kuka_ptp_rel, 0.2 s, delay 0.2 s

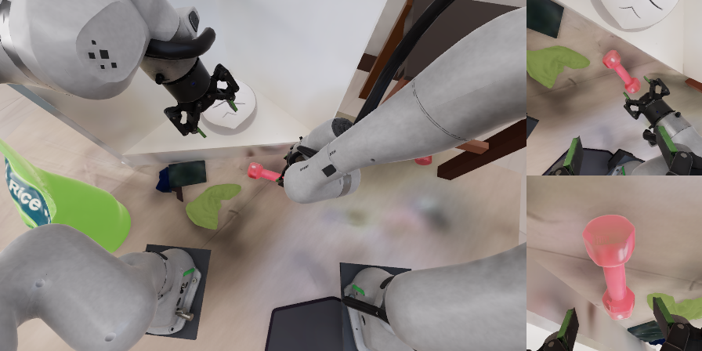R joints -10 28 40 -153 6 189 125, 370 -11 109, 10 36 -93, -97 25 -1, 88. L joints -26 -37 6 -151 -7 120 -61, 345 146 418, 4 -20 -98, 70 -69 17, 87. Camera 63 7 824, 36 6 -93, 9 -100 -3

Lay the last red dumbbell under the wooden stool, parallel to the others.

R: PTP_REL {A1 -0.16, A2 0.98, A3 0.02, A4 0.70, A5 -0.13, A6 -0.34, A7 -0.85}
R: GRIP(87.6)
L: GRIP(86.3)
